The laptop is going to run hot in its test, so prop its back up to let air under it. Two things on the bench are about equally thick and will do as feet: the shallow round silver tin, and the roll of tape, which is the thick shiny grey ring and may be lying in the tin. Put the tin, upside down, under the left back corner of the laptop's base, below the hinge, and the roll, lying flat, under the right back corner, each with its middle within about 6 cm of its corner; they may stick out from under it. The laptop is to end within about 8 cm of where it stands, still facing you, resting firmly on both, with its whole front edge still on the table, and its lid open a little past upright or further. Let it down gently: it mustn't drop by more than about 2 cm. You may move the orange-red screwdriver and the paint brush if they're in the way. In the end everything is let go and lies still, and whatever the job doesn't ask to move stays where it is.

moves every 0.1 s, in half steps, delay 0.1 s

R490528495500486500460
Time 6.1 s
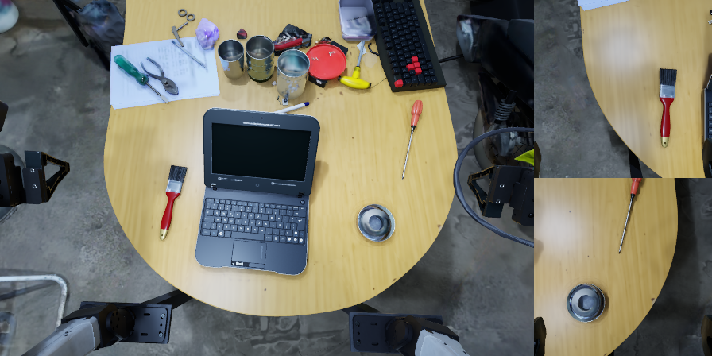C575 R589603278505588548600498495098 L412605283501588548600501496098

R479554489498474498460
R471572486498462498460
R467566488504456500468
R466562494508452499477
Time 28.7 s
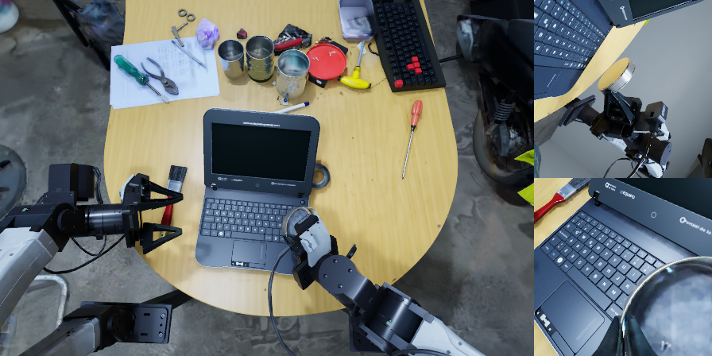C575 R509655259440558556577521560005 L460642268594533510521421558098

R414418536530528548500 L506476502499500486500
R414412534530528550500 L506480498499500488500
R410404537530528552500 L506482496499502490500
R408396537532528556500 L506484494499502492500
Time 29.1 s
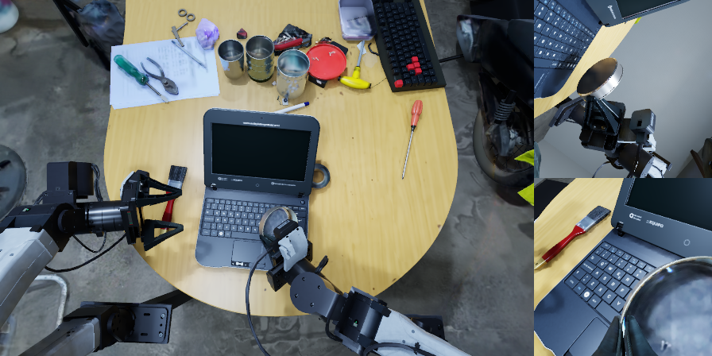C575 R496653260438545564578526557005 L461640270595529511518420558098

R410396535530528556500 L504490494500502494500
R414398530530526556500 L502494494
R420400528528526554500 L502498496
R448412526521522545500
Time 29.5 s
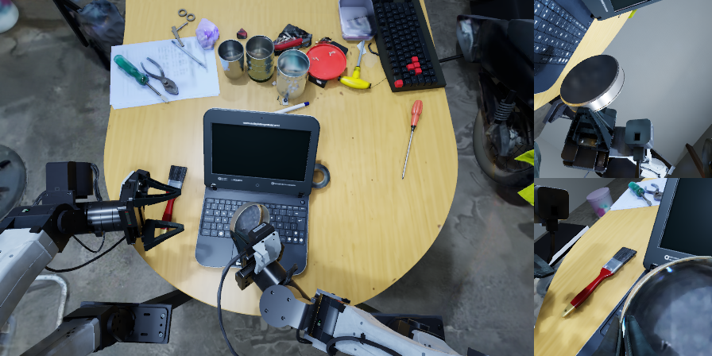C575 R481646262436527572576533555005 L461638269596526511515419557098

R458420523519520541500
R463428521517518537500 L500504498
R459438517516516533500 L500504498
R467448512514514527500
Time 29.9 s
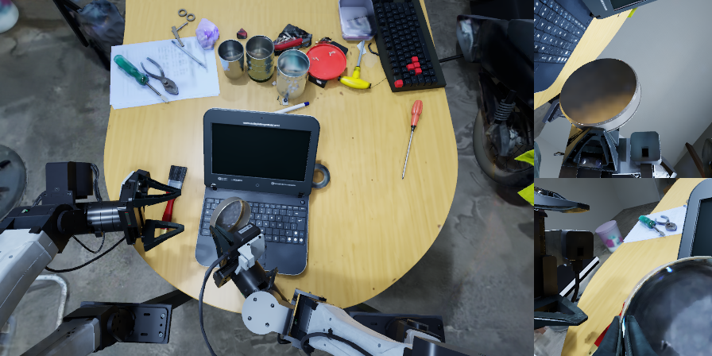C575 R473640263437512577574541554005 L461638269596526511515419557098

R475450512512514525500
R481454511512514521500
R483458511511512519500
R485464509511510515500
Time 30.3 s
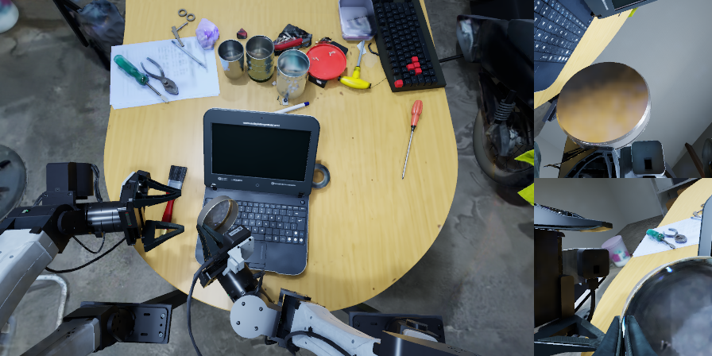C575 R468637264439504579572545553005 L461638269596526510515420557098

R485466509509510515500
R485466509509510513500
R486468507509510513500
R493472509509508511500
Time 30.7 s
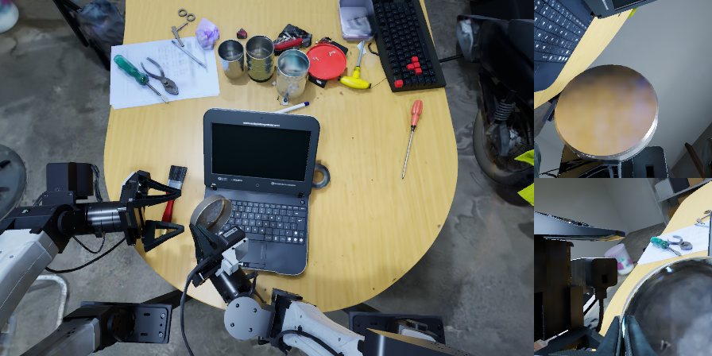C575 R466635264440500580571547553005 L461638269596526510515420557098

R499478508507508508500
R501478508506506506500
R501478508504506506500
R500478506504506506500
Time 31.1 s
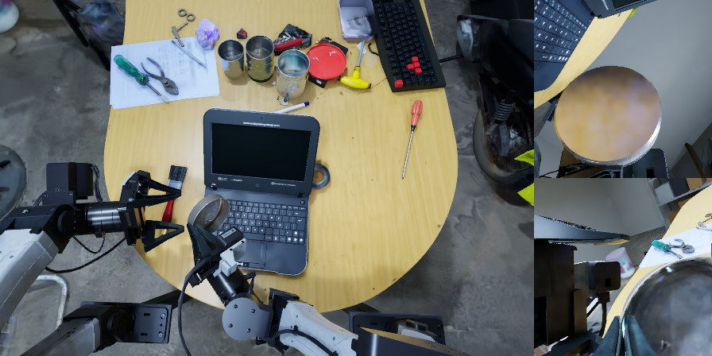C575 R465634264441498581570547553005 L461638269596526510515420557098

R500482506504506506500
R500490504502504504500
hold
hold
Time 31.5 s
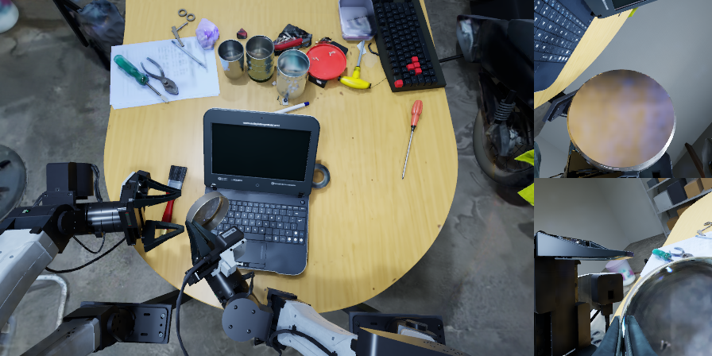C575 R465631265443495582570549552005 L461638269596526510515420557098

hold
hold
L522504498
L542504497
L550502500
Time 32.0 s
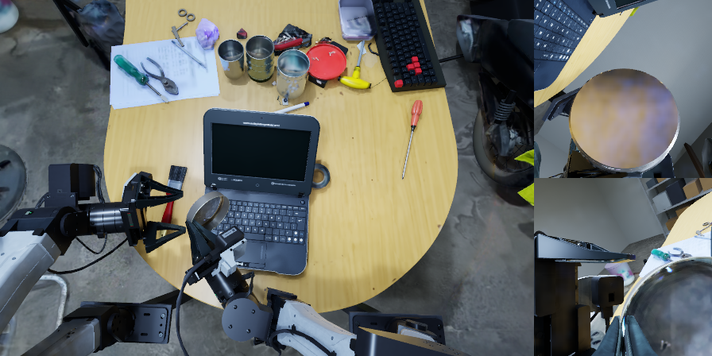C575 R465632265443495582571548552005 L463639267596526509516421559098

L530490520508494499500
L524488530510492499500
R496500498 L524494526508494499500
L522494522508494499500
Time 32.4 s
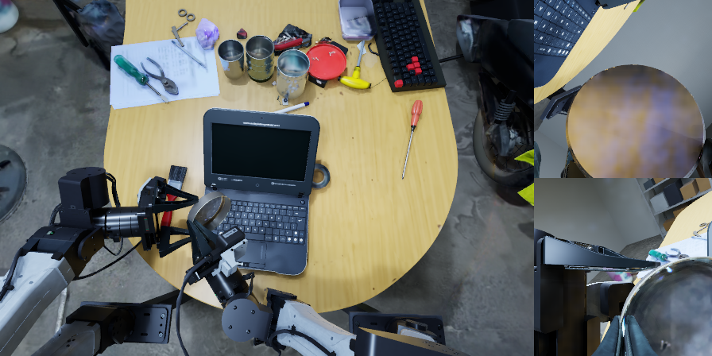C575 R465632265445495583572548550005 L469640266596526508516421560098

R498498498 L520496521508496501500
R498496498 L517496519506496502500
L517498517508496501500
R502498502 L515500517508496499500
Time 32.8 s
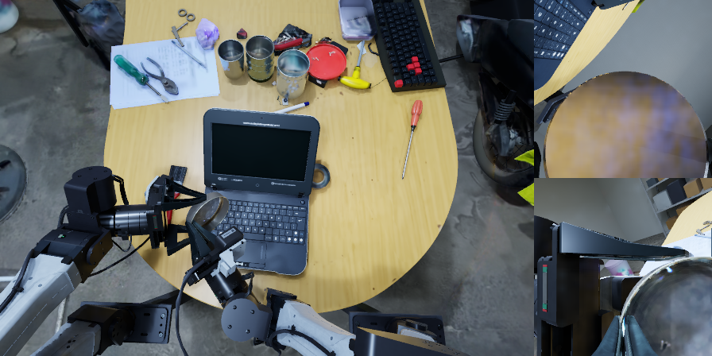C575 R464632265443495582571548552005 L473640267596526508516421559098

R504498502 L515500517508494499500
R504498504 L515500519506496500500
R504498502 L511498519506496500500
R504498502 L505498518506496500500
